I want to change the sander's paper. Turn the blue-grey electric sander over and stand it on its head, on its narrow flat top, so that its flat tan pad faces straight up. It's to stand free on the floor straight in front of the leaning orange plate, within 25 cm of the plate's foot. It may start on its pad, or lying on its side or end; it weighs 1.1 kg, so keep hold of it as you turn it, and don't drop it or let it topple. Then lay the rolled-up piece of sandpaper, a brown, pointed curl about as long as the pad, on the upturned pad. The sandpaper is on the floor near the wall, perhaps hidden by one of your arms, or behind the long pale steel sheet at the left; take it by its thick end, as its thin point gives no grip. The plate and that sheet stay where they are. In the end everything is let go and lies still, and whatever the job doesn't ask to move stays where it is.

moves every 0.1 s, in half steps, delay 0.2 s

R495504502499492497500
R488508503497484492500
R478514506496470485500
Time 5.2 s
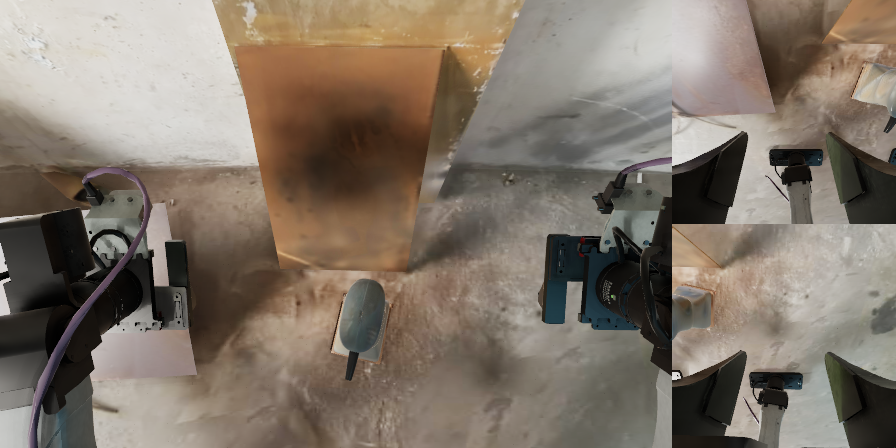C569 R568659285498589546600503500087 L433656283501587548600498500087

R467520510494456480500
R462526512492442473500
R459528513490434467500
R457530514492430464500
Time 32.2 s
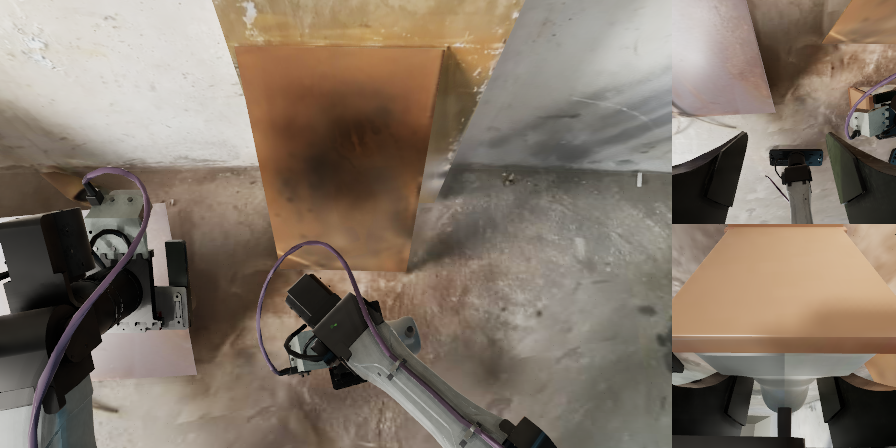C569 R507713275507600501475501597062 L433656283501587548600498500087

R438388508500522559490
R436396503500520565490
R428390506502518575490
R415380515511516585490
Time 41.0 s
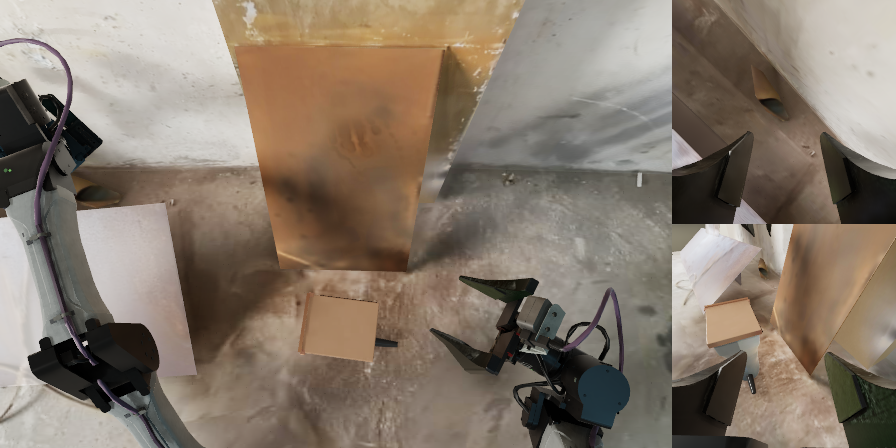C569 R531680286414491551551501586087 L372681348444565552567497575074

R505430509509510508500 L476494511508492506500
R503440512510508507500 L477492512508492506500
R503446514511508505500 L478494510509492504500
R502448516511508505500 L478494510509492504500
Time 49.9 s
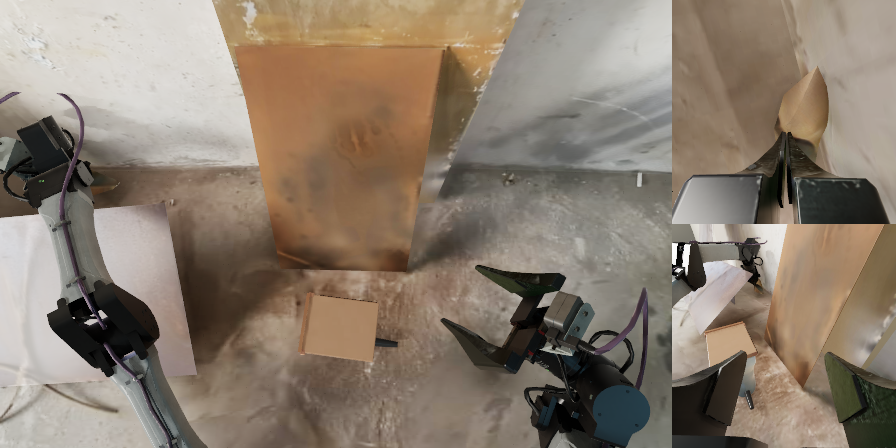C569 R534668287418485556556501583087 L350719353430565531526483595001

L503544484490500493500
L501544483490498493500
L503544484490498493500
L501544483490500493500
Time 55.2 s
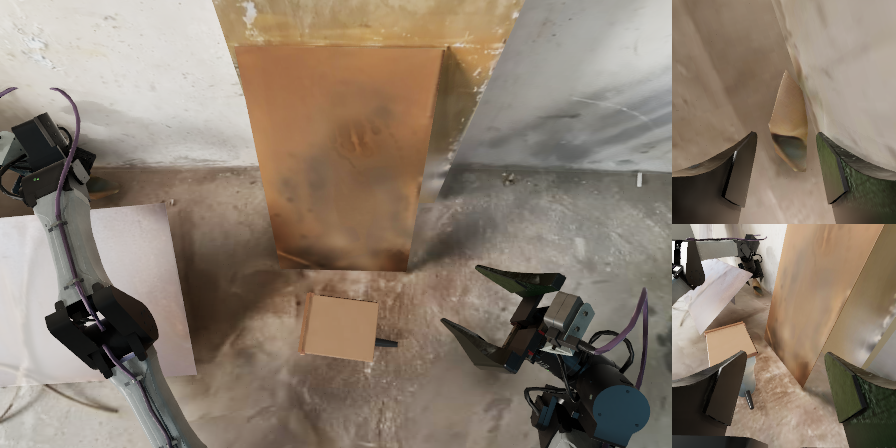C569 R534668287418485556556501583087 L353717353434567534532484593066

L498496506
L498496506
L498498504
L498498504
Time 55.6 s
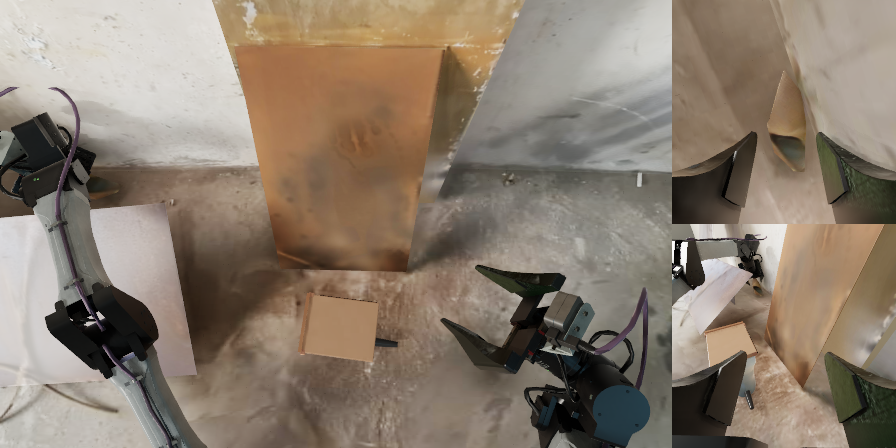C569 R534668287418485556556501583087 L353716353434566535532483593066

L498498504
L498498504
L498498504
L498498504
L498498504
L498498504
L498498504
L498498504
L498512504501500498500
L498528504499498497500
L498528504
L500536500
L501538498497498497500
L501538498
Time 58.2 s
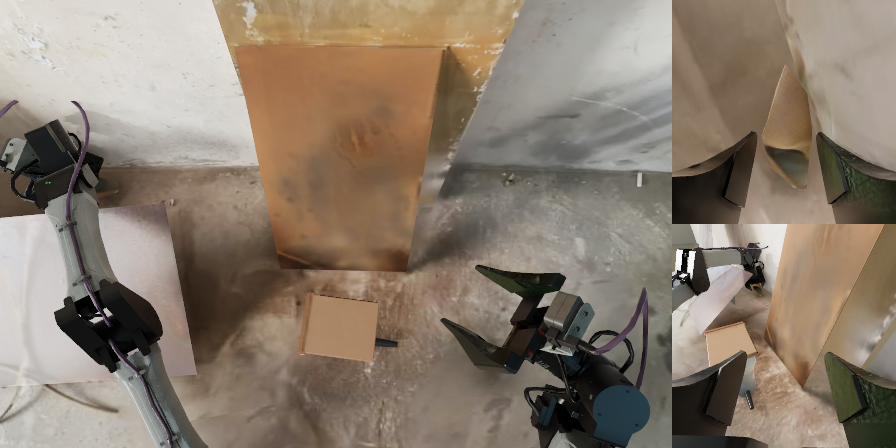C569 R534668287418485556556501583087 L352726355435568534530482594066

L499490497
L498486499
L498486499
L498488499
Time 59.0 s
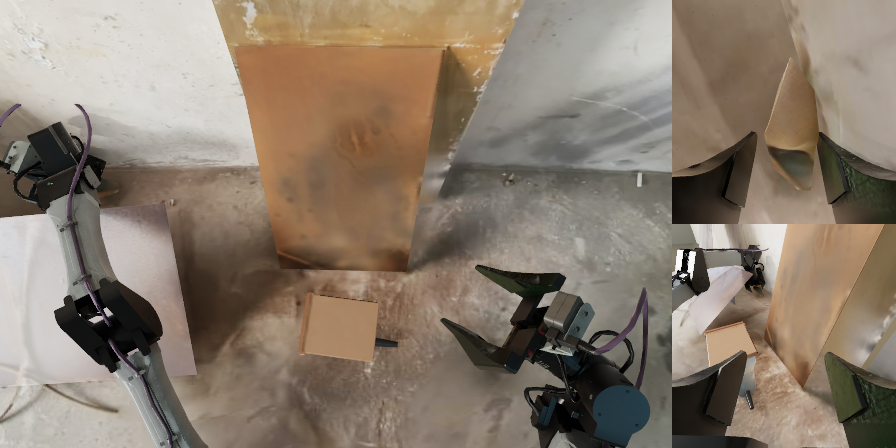C569 R534668287418485556556501583087 L352728354435569533530483594066

L500496496
L502496496
L501498494
L502502494
L501502492
L501502492
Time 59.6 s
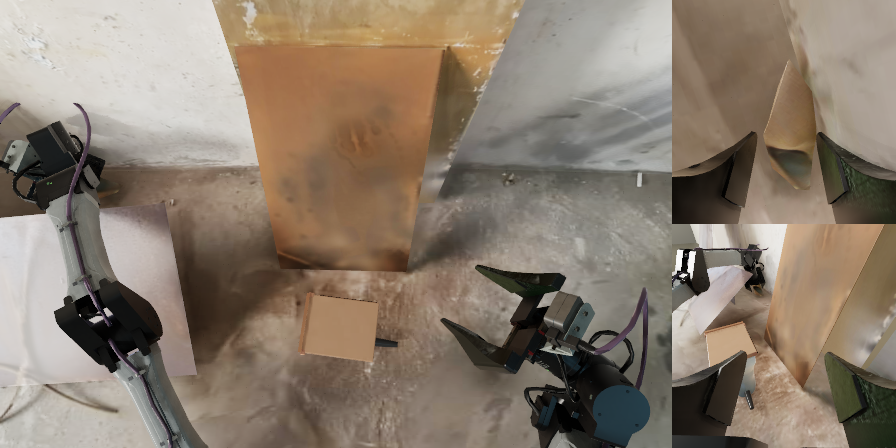C569 R534668287418485556556501583087 L352727354435568533530483594066

L503502493
L503502493496500498495
L501502492496500498495
L503502493496500498493
L503502493496500498493
L501502492496500498493
L503502493496500498493
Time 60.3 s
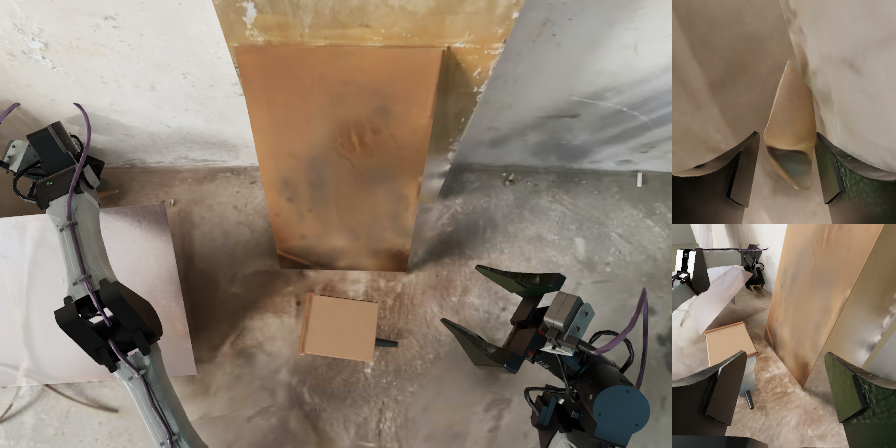C569 R534668287418485556556501583087 L352727354435568533530483594059

L503502493496500498493
L501502492496500498493
L501502492496498498493
L501502492496498498493
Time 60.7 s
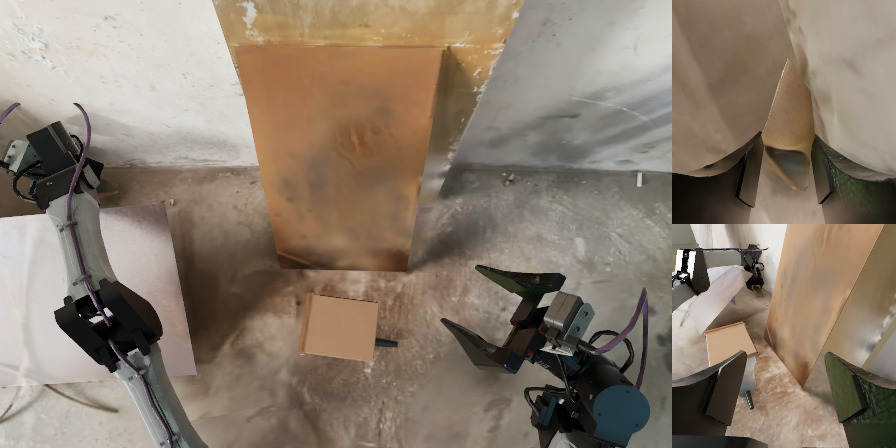C569 R534668287418485556556501583087 L352727355435568534530483594049

L501502492496498498495
L501504492496500498495
L502506490494500498506
L501506492
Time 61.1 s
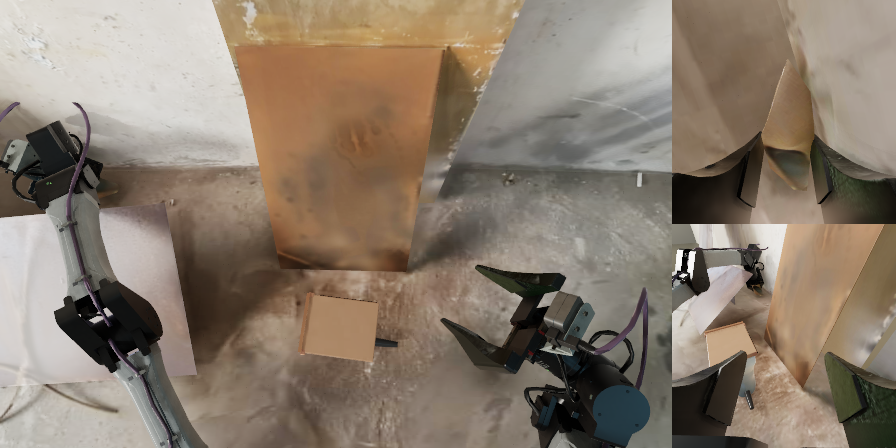C569 R534668287418485556556501583087 L352726355435568534530482594048

L501506492
L501508492
L503518488493500497500
L503520488493500497500
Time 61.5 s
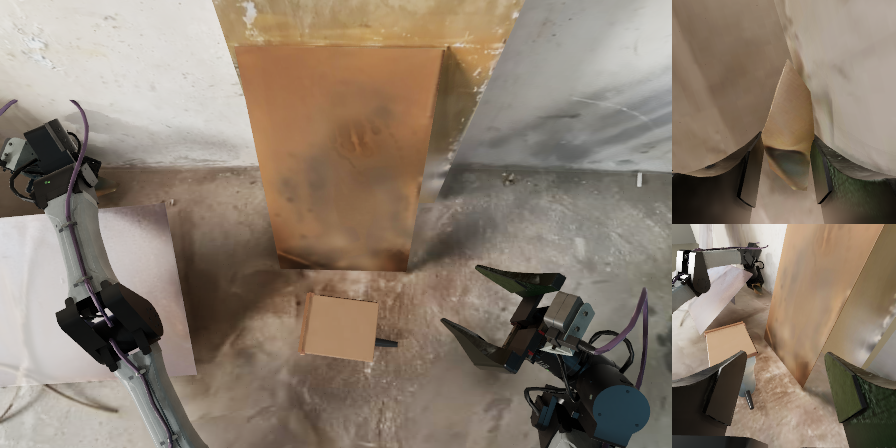C569 R534668287418485556556501583087 L352725355435568534530482594048

L503518488494500498500
L503518488494500498500
L502514490
L500500500500500500500
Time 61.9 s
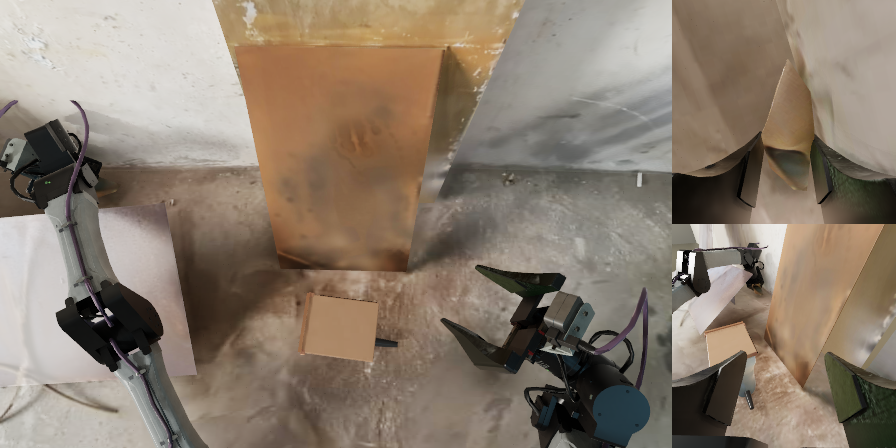C569 R534668287418485556556501583087 L352726355435568533530483594048

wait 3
L500480500502500501500
L500460500506500502500
L503434499507500503500
L506406496508500506500
L517376492508502506500
L529354484508504506500
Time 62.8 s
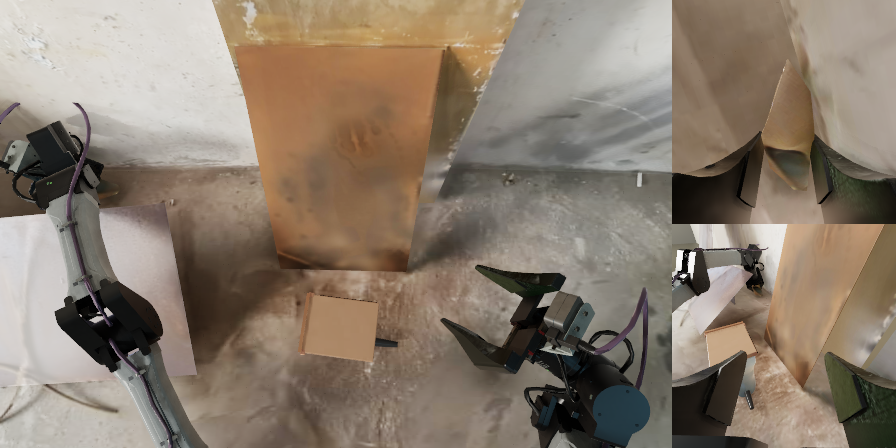C569 R534668287418485556556501583087 L352726354435569533530483594048

L542346483507506505500
L550352480504508506500
L564366484502512505500
L579382484498518504500
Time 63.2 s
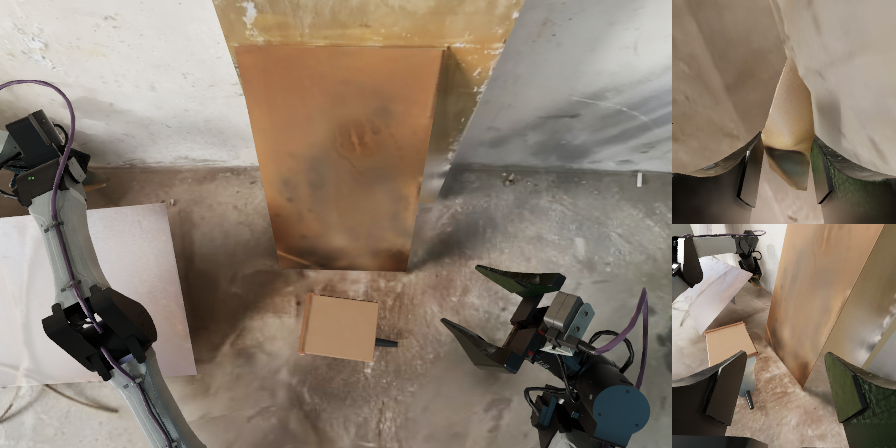C569 R534668287418485556556501583087 L354710352434566536530480593048

L598378480494526504500
L611370474494534504500
L632364463492546503500
L646362455490556502500
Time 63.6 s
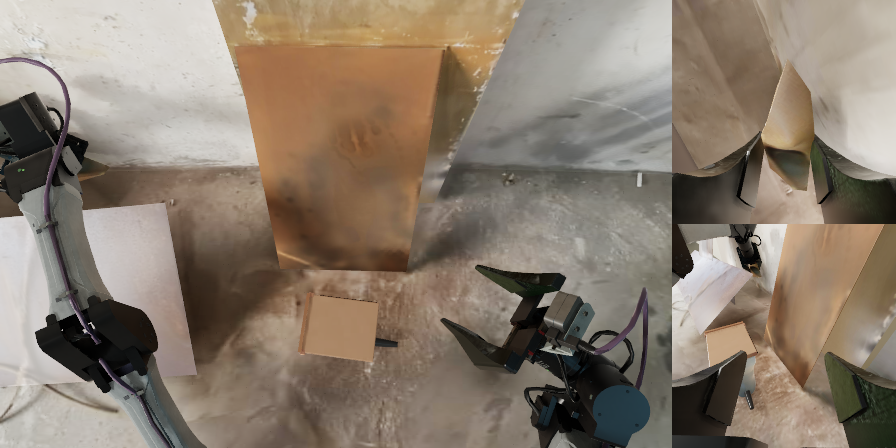C569 R534668287418485556556501583087 L363694351436564541537478591048

L657374446488566503500
L662388439486572503500
L669418427481580503500
L672436420481584503500
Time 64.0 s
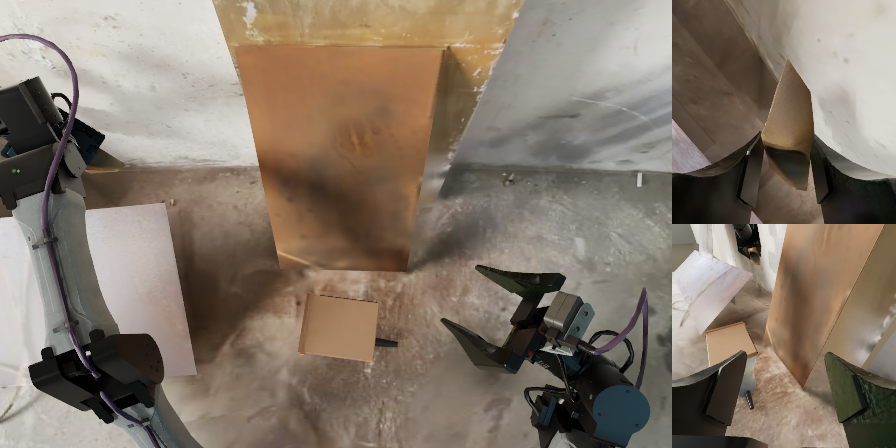C569 R534668287418485556556501583087 L383674346447565555557480579048

L674454410481590503500
L676460406483592504500
L673468403486594503500
L672476400488596503500
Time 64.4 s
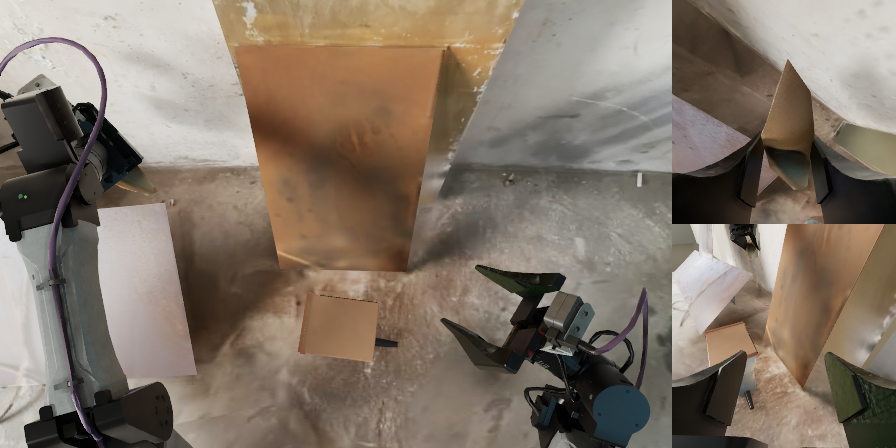C569 R534668287418485556556501583087 L407665336470570565583485554048

L668488394490596502500
L665494391491598500500
L661500387494598499500
L659502386496598498500
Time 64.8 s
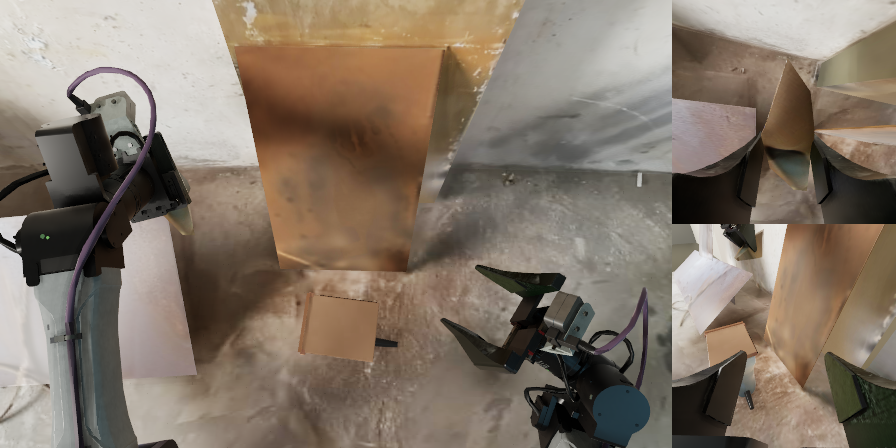C569 R534668287418485556556501583087 L431662323499573568598487515048

L656510382499598497500
L651512385500596496500
L644516386501596492500
L639518386502594490500
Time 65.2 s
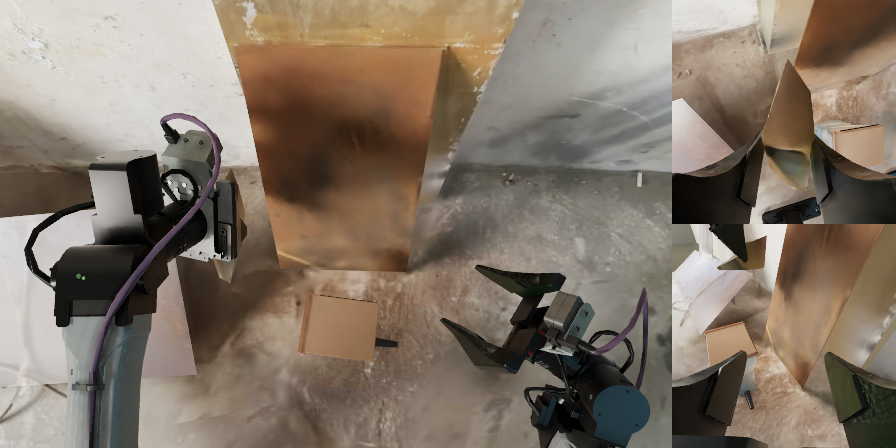C569 R534668287418485556556501583087 L455663309529575559595486471048

L627522388503590488500
L618520390506588487500
L601516398506578487500
L589512406506572485500
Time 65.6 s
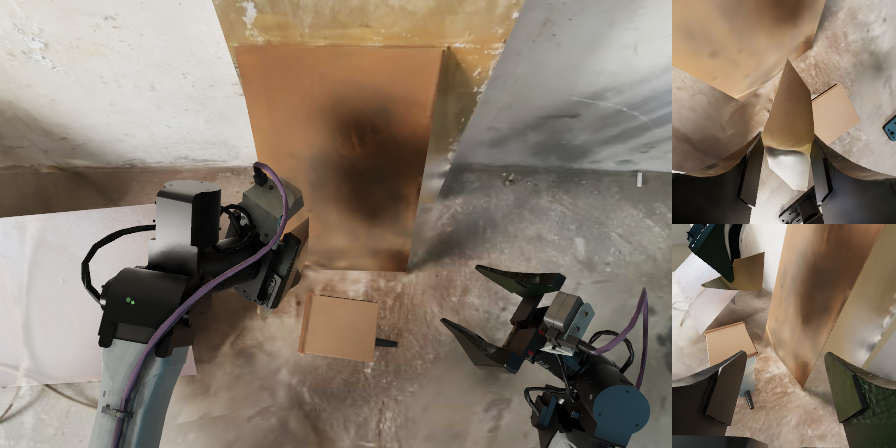C569 R534668287418485556556501583087 L475668295554574540573482435048

L569520421506558487500
L554528432506548487500
L537528451507534490500
L526522470511524490500
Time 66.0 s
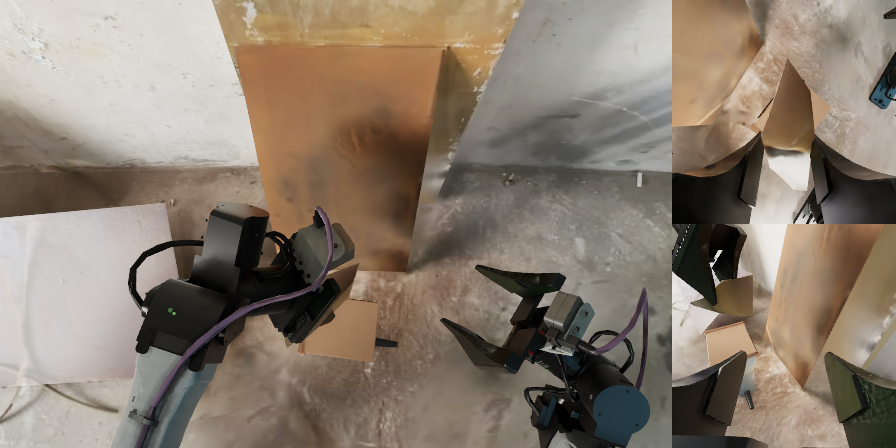C569 R534668287418485556556501583087 L487673284566572521550479416048

L519504482513518490500
L517492486513516490500
L517484486511514490500
L516484483508512491500
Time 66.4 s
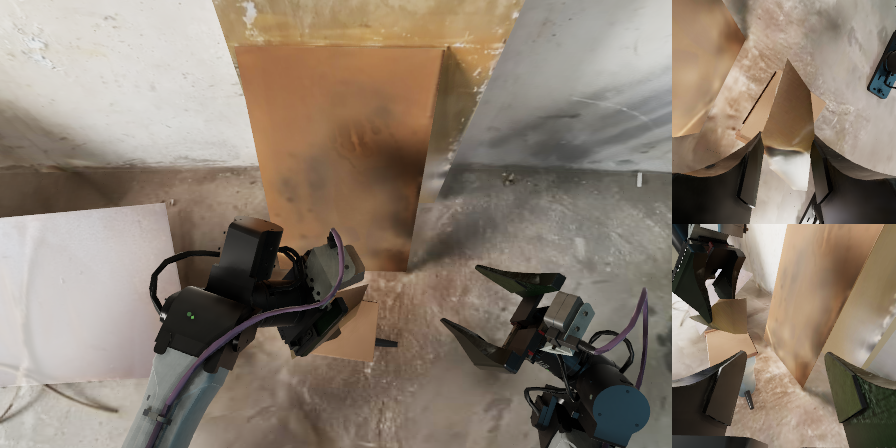C569 R534668287418485556556501583087 L489679281568572516544478413048

L514486482508512491500
L513486480508512492500
L513486480506512492500
L513486480506512492500
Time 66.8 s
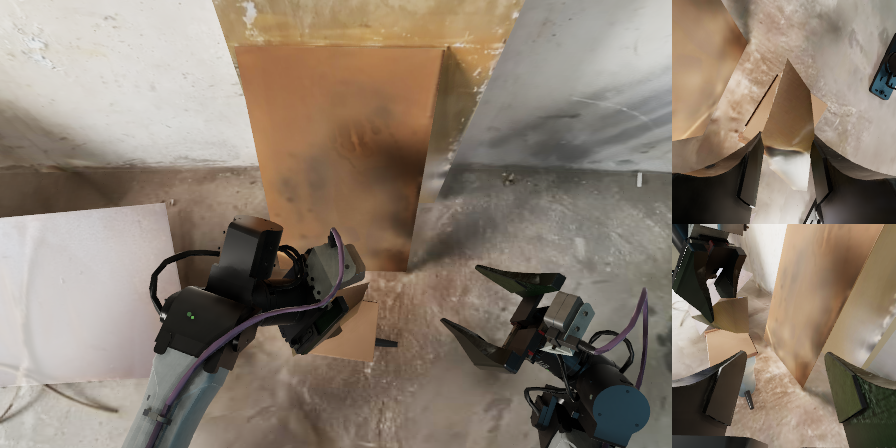C569 R534668287418485556556501583087 L489679281568571517543479412048

L513488480506512492500
L513488480506512492500
L513488480506512492500
L513488480506512492500
L513488480506512492500
L512488483505510493500
L508492491504508495500
L504498495
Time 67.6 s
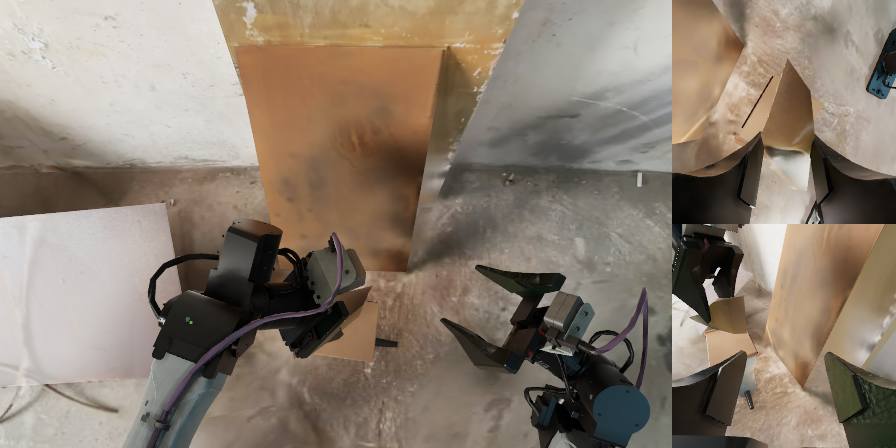C569 R534668287418485556556501583087 L490678280571569516540479411048

hold
hold
hold
L500514500
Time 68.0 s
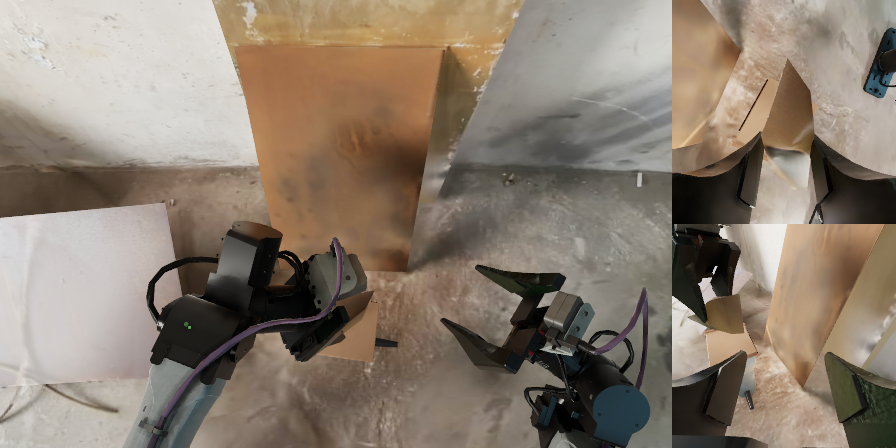C569 R534668287418485556556501583087 L491677279572568515538480410048

L500528500
L500538500
L501538503
L502534505
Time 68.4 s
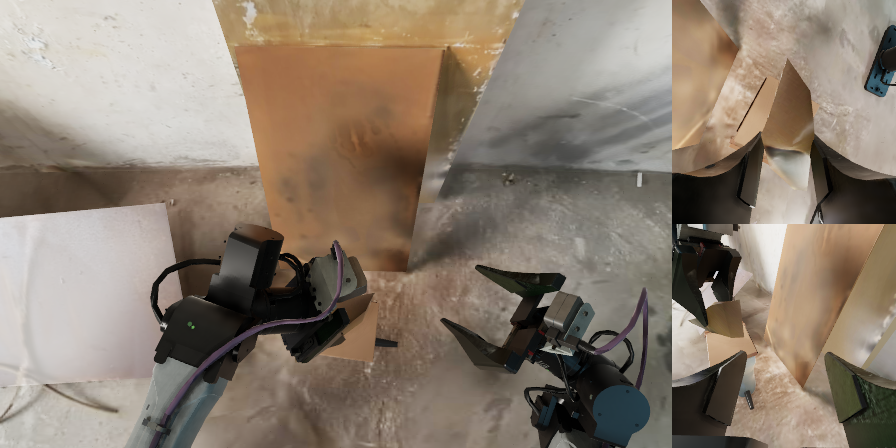C569 R534668287418485556556501583087 L491680278572568514537479410048

L504530506
L503516508
L503504508
L503498508
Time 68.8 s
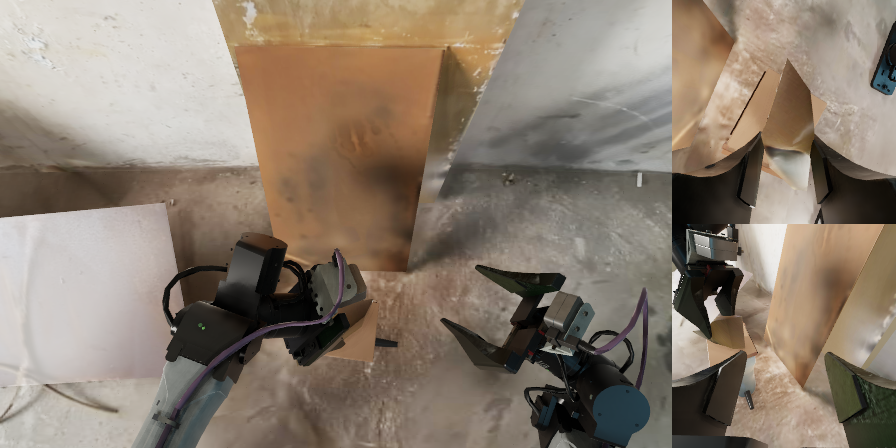C569 R534668287418485556556501583087 L491687278572569513537478410048

hold
hold
hold
hold
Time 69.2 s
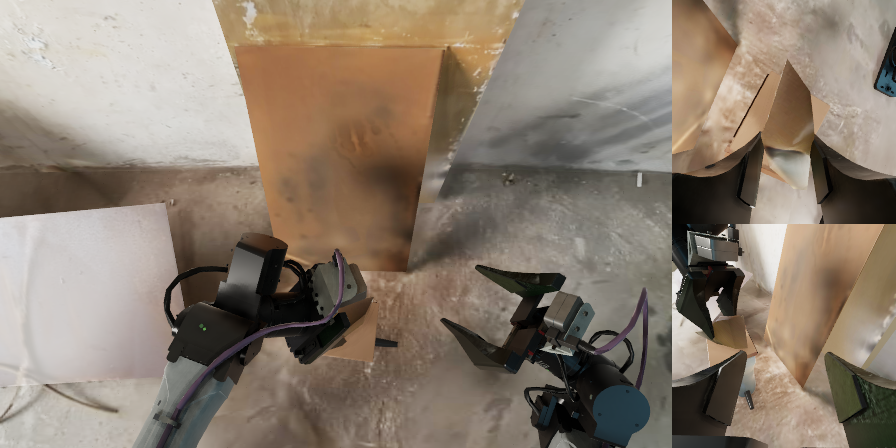C569 R534668287418485556556501583087 L491687279572568515537480409048

hold
L500500500500498500539
L500500500500498500539
L500500500500498500525
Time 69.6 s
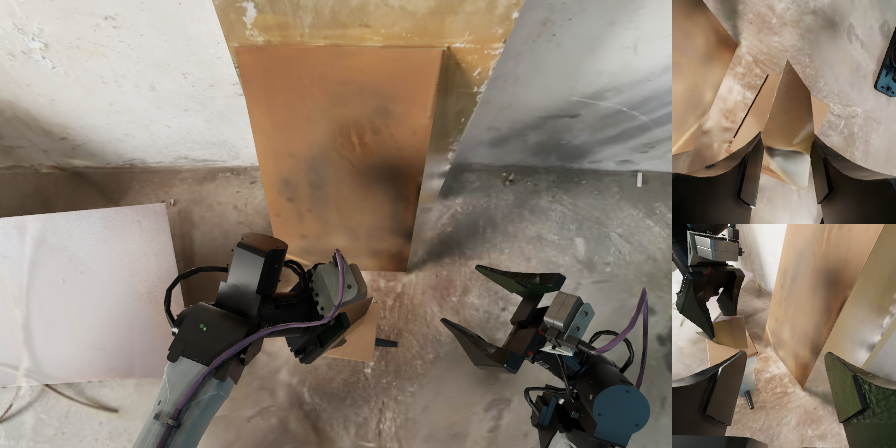C569 R534668287418485556556501583087 L491687279572568515537480409055

hold
hold
hold
hold
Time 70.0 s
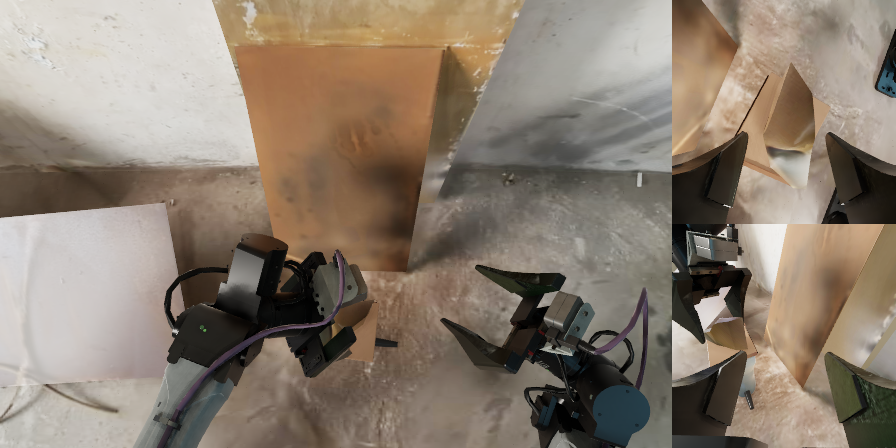C569 R534668287418485556556501583087 L491687279572567515537481409086

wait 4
L486488496
L475476493501498498500
L455454489502498496500
L439434484501500492500
L431418483502502490500
L432416475502504490500
L439424465500506491500
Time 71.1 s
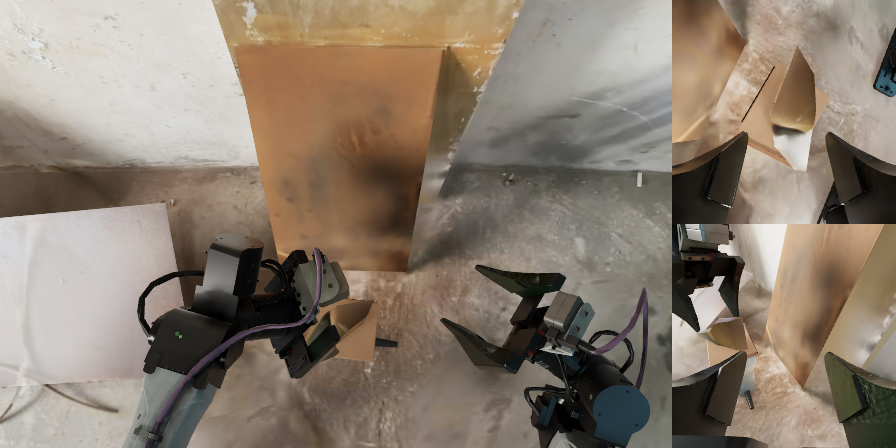C569 R534668287418485556556501583087 L485681279573565519540482410086

L446432459496508489500
L457442459496510489500
L464452463493510491500
L477466468492508492500
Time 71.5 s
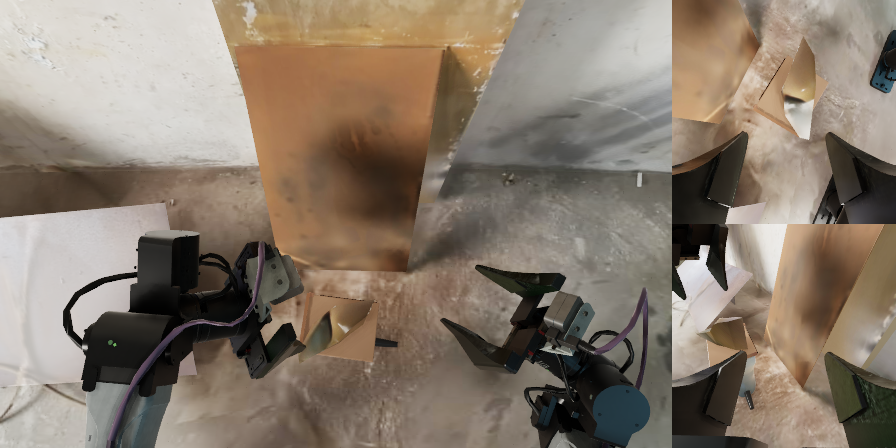C569 R534668287418485556556501583087 L475669279575561524541485410086

L483476475490508493500
L490488478490506493500
L494492484490504493500
L497496486490504493500
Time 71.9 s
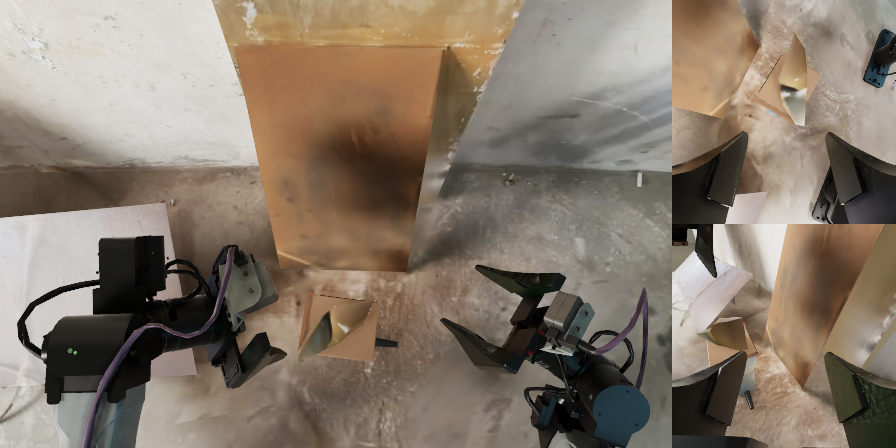C569 R534668287418485556556501583087 L471663276577560523539485409086

L498496488492504494500
L499496493492502494500
L498496495491502496500
L498496495491500496500
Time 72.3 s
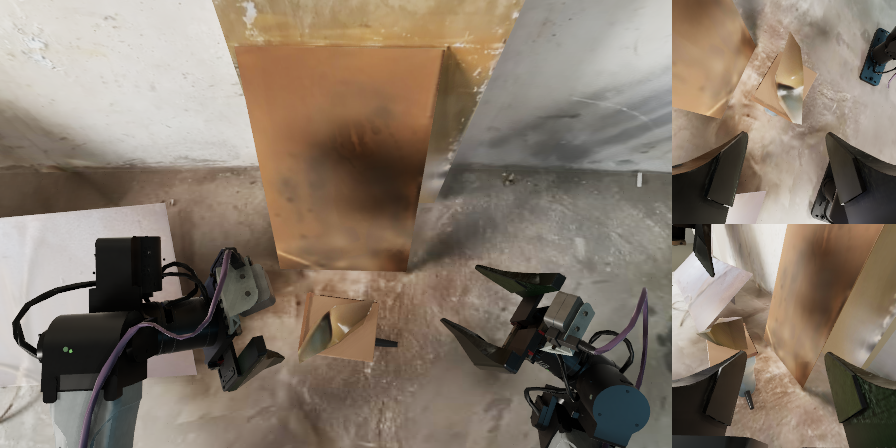C569 R534668287418485556556501583087 L470663275578559522538484409086

L498496495491500496500
L499496493493500497500
L496496494493500497500
L496496494493500497500
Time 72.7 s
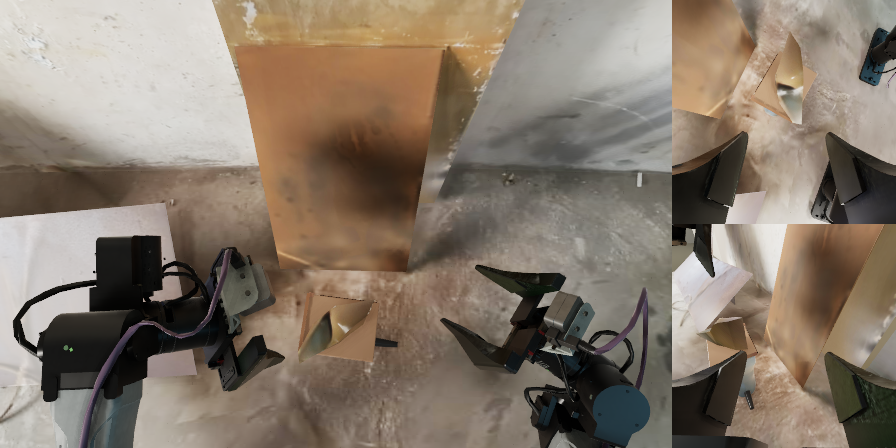C569 R534668287418485556556501583087 L470663275578559522537484409086

L499496493493500497500
L499496493493500497500
L496496494493500497500
L499496493493500497500
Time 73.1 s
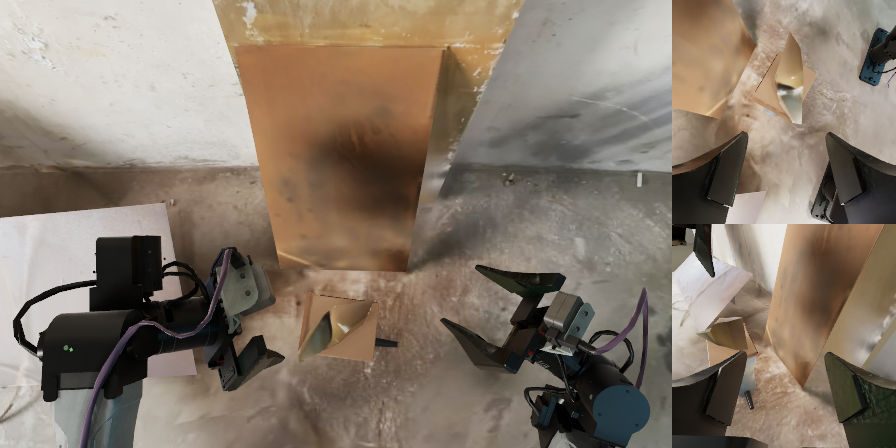C569 R534668287418485556556501583087 L470663275578559522537484409086

L497496492493500497500
L496496494493500497500
L499496493493500497500
L499496493493500497500
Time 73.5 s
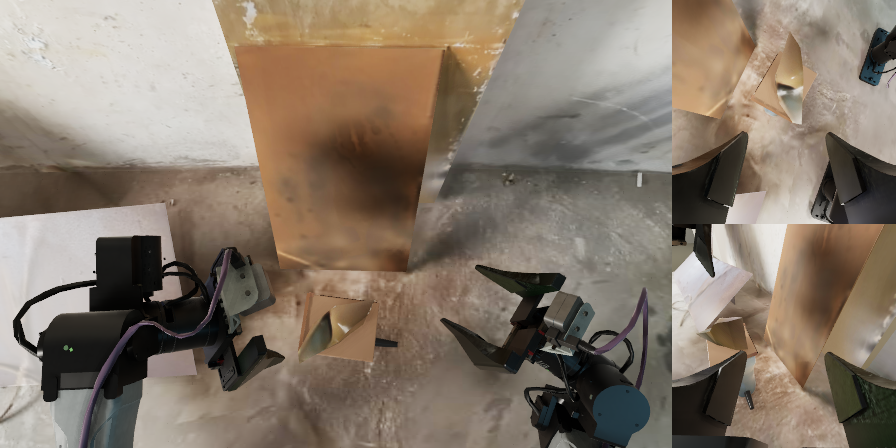C569 R534668287418485556556501583087 L470663275578559522537484409086

L496496494493500497500
L496496494493500497500
L499496493493500497500
L497496492493500497500
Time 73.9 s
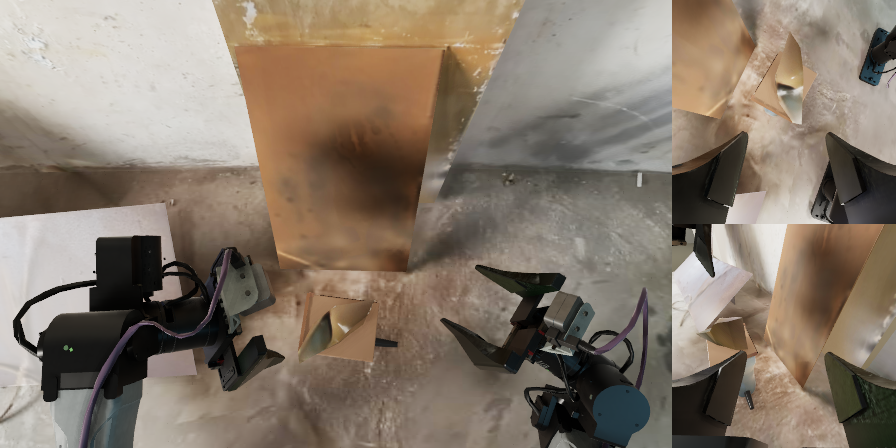C569 R534668287418485556556501583087 L470663275578559522537484409086

L496496494493500497500
done
